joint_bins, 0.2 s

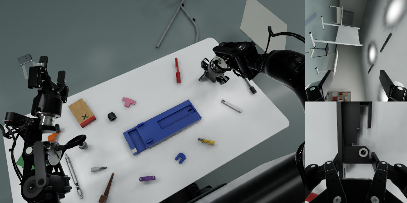R joints 82 -12 -50 36 41 0 -42, 495 -331 25, 22 -19 -96, -94 -31 -16, 63. L joints -37 30 -65 -63 28 -21 -5, 606 262 348, 89 -43 14, -7 18 98, 87. Camera 136 167 847, 40 -20 -89, -45 -89 0

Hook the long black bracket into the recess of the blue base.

138 123 128 139 128 126 126 66 128 128 128 128 128 128 128 255
